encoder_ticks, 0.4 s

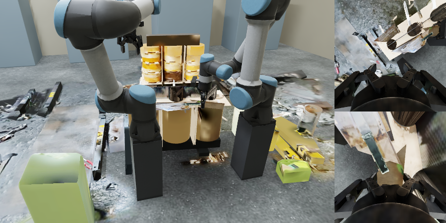R joints -158 -89 152 -155 -93 -40, 227 -88 7, 6 -3 -100, 88 -47 6, 80. L joints -203 -117 116 -89 -89 17, 331 321 316, 2 0 -100, -64 -77 -1, 85. Camera -962 444 653, 85 -22 -48, -25 -97 0
251,1033,3777,285,991,1595,80,-260,713,3363,1032,1031,2241,85

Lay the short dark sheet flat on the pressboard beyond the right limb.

222,987,3816,291,992,1567,71,-260,713,3363,1032,1031,2241,85
